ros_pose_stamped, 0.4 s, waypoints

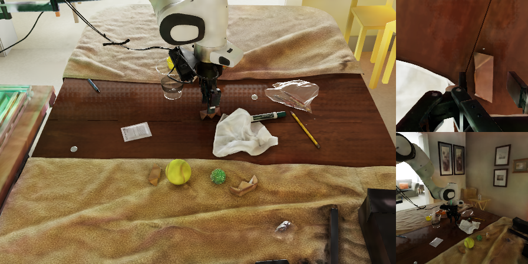R 641 177 46, -1 -2 -100, -33 94 -1, 49. Camera 661 -840 834, -4 75 -66, 100 5 0
pose: {position: {x: 0.6406, y: 0.1775, z: 0.0464}, orientation: {x: 0.170, y: -0.985, z: 0.007, w: 0.005}}
gripper: {position: 0.0494}

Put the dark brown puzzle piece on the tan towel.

pose: {position: {x: 0.6442, y: 0.1796, z: 0.0138}, orientation: {x: 0.192, y: -0.981, z: 0.000, w: 0.000}}
gripper: {position: 0.0504}
